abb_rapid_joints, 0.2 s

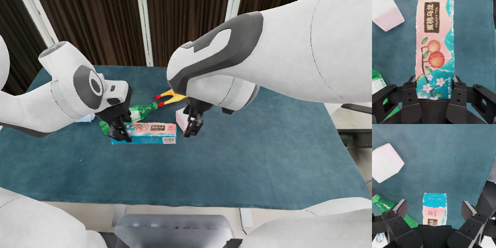R joints 19 -17 7 -156 35 142 42, 354 -29 192, -2 34 -94, -100 -3 0, 85. L joints -15 -18 7 -164 -33 146 63, 347 157 143, 2 -34 -94, -100 -3 -1, 44. Camera -69 -33 729, 62 1 -79, 4 -100 2
T_ROB_R: MoveAbsJ [19.3,-17.1,7.2,-155.7,34.6,141.9,42.2], vmax, fine, tool0;
T_ROB_R: g_MoveTo 84.9;
T_ROB_L: MoveAbsJ [-15.1,-17.8,7.5,-164.5,-32.8,146.2,62.9], vmax, fine, tool0;
T_ROB_L: g_MoveTo 43.8;

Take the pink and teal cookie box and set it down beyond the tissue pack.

T_ROB_R: MoveAbsJ [16.8,-21.0,5.2,-156.3,31.4,137.6,41.7], vmax, fine, tool0;
T_ROB_L: MoveAbsJ [-11.2,-18.6,10.6,-165.1,-29.5,144.3,66.7], vmax, fine, tool0;
T_ROB_L: g_MoveTo 3.4;
